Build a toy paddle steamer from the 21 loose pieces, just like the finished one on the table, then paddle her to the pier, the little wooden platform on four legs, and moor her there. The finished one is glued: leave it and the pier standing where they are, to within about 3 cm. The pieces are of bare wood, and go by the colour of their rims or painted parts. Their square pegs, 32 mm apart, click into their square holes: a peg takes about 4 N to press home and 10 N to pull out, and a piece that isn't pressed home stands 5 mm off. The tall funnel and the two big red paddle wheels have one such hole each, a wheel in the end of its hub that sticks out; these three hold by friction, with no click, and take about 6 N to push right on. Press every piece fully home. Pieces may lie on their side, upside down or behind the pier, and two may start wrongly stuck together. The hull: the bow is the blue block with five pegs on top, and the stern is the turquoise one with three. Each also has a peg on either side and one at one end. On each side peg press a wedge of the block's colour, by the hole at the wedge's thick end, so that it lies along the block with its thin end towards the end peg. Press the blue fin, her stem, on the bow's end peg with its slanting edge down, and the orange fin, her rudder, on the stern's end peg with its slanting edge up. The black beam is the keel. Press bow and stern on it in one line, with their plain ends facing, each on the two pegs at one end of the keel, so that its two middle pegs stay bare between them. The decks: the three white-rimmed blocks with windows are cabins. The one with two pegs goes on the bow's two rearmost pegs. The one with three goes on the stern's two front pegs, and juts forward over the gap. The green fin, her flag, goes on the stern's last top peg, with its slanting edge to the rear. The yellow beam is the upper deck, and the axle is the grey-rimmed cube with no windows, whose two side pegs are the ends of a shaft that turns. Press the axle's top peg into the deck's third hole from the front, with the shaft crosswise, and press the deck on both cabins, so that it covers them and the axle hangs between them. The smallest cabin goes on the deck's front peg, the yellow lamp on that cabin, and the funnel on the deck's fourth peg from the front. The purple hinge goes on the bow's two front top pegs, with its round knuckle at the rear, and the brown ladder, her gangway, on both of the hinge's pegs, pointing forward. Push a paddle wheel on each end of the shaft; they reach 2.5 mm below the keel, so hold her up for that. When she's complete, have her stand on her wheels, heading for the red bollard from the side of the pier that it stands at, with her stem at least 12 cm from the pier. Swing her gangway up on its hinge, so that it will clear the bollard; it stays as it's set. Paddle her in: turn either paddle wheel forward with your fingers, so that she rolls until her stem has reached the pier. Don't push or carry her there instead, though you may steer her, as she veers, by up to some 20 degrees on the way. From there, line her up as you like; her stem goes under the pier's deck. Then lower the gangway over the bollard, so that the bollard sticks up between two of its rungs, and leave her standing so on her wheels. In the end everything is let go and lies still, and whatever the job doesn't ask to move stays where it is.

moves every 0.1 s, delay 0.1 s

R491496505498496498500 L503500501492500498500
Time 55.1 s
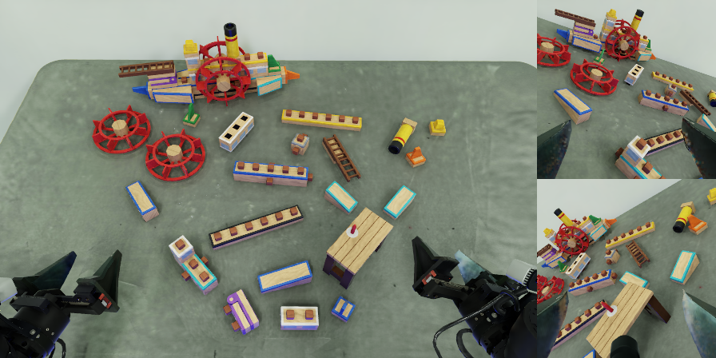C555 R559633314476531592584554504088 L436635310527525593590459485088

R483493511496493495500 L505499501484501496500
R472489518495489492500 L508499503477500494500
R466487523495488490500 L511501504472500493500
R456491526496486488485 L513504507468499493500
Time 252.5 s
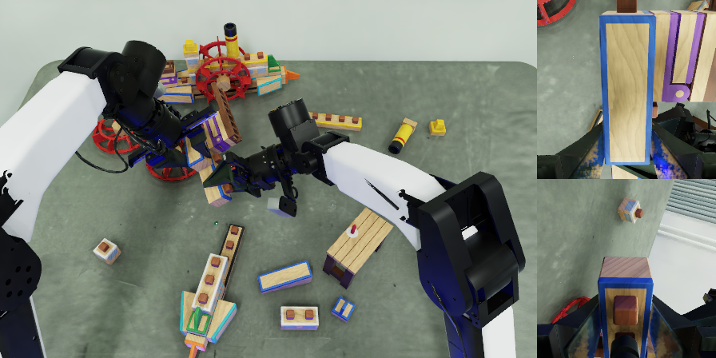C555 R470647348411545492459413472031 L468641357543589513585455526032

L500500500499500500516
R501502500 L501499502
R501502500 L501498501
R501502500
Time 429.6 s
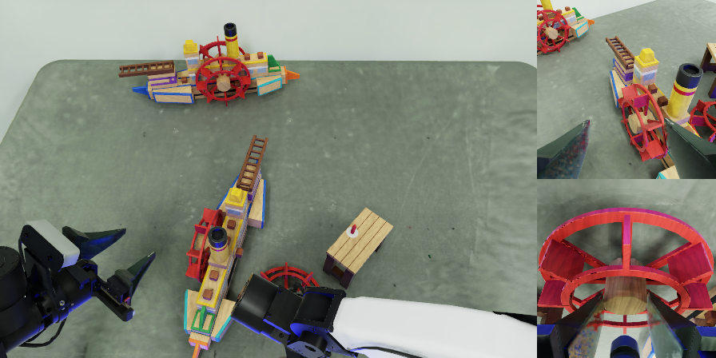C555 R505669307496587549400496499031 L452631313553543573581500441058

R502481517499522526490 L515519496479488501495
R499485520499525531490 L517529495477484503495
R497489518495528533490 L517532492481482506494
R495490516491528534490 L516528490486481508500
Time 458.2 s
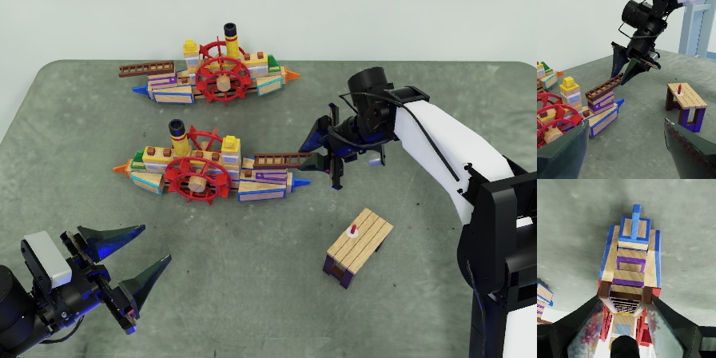C555 R509652366439577516491514401032 L460625310572517568569500427059

R475489481494513485490
R476490481493514485490
R477492481493515485490
R478497481492515486490
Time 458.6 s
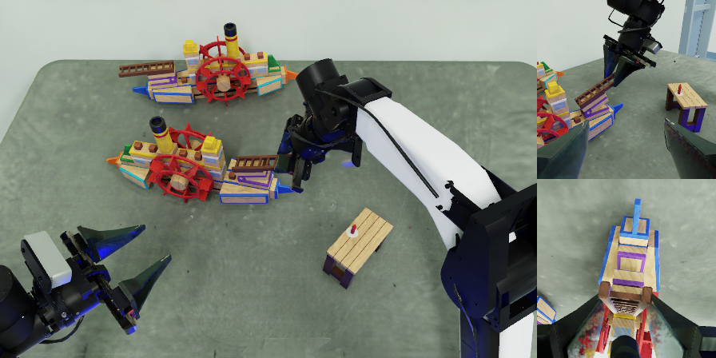C555 R498647360458588522479514403032 L460625310572517568569500427059

R481500480494516492490
R485503479495516497490
R491503485496511499490
R493499492497506500490
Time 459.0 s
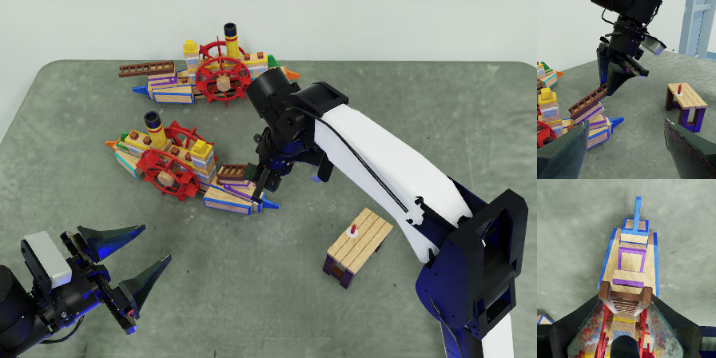C555 R491647354469592526463513408032 L460625310572517568569500427059

R496499496497502500490
R497500498
R499501497
R501501496
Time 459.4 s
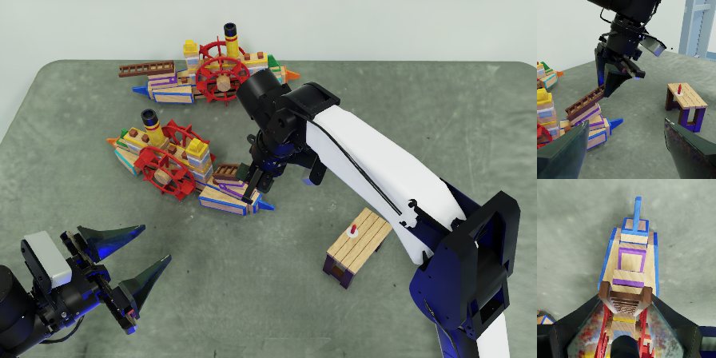C555 R489646355470592526462513409032 L460625310572517568569500427059

R501501496
R501501496
R501501496
R501501496
R501502497
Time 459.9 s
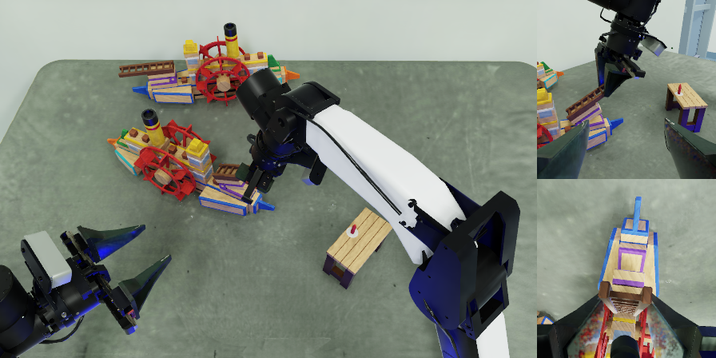C555 R490646354470592525461513409032 L460625310572517568569500427059

R501502497
R500501498
R500501498
R499501498
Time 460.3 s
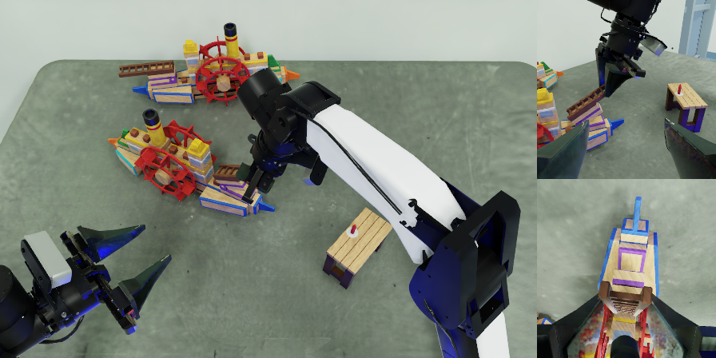C555 R490646354470592525461512409032 L460625310572517568569500427059

R499501498
hold
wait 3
R500500500500500501519
R500500500500500501519
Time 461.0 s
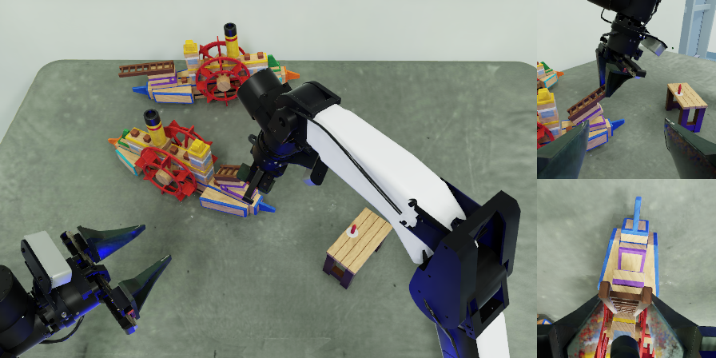C555 R490647354471592524461512409033 L460625310572517568569500427059

R499499500500499501517
R499497501
R500498501
hold
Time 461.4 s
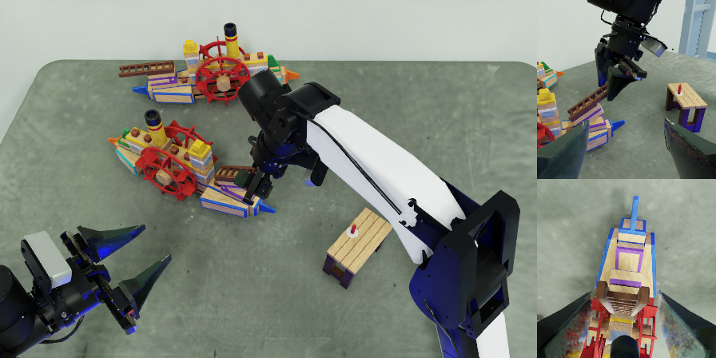C555 R490647353470592524462511408050 L460625310572517568569500427059

hold
R505484497502498500500 L498499510496499500500
R511470494503496500500 L495499520491498501500
R518459491509487501506 L492501531486497501500
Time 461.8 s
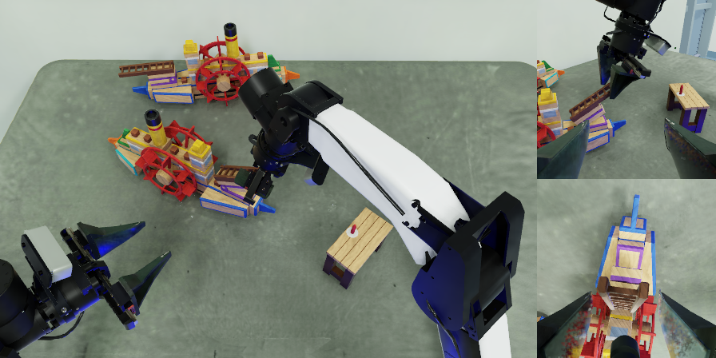C555 R491642353468592525464513408050 L459624314570521568570497429059

R523459489514479501506 L491503537484496500500
R524463488520470500508 L488508544482496499468
R523466488526465500505 L485511547481495498468
R523470486530463498500 L481517549480495497472
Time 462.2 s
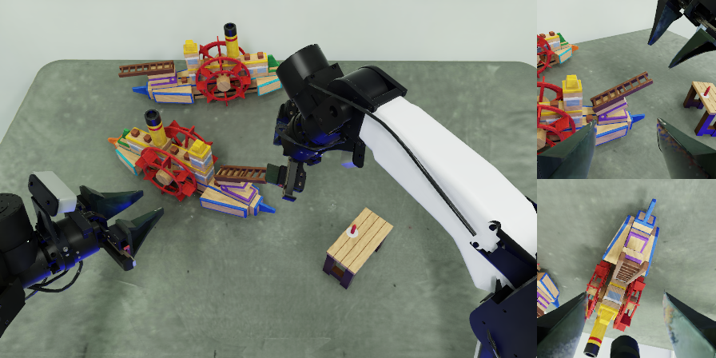C555 R501627348457585532494533406059 L454626331565536567575482436031

R523471485533464497500 L478520549481495496488
R522475483535466496500 L474526548481495495495
R521478481536467494500 L473529547482495494500
R520482480538469492500 L472533541483495493500
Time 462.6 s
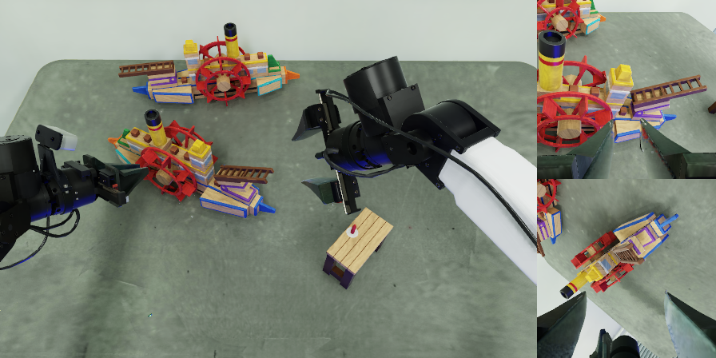C555 R511619340444571542531565431059 L444635350562548562578464450020

R520484478539470491500 L473534537484495493500
R519487477541472490500 L481531529488496494500
R517489477542474489500 L489527524491497495500
R516493476543476487500 L497516513495499497500
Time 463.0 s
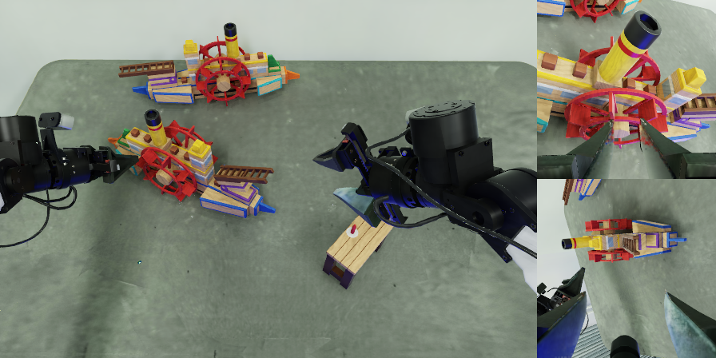C555 R520616330434556550555581481059 L436647362561554557579451462020

R515495476543478486500 L499506505
R513499476543479485500
R512501476544481484500
R511504476545483483500
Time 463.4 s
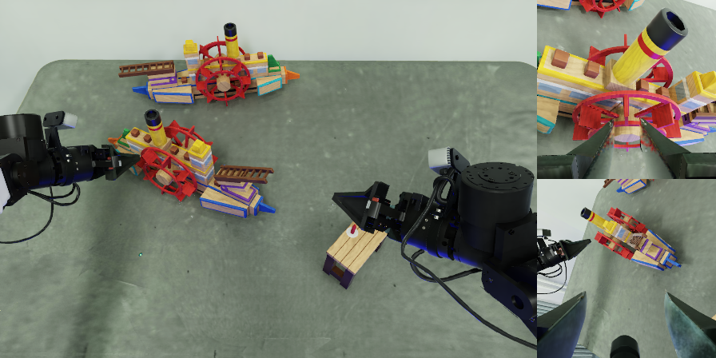C555 R526619320429541557566566536059 L435648364562555557578450463020

R510506477545484483500
R507507479542486483500
R506507481539488484500
R504506485533491486500
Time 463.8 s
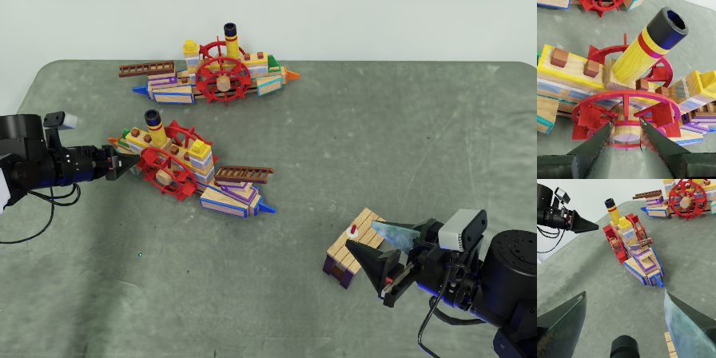C555 R530624312425526561566525571059 L436648364562554556578450463020

R503505488528493489500
R501500494518496494500
R500496498509498498500
R499493499504499500500
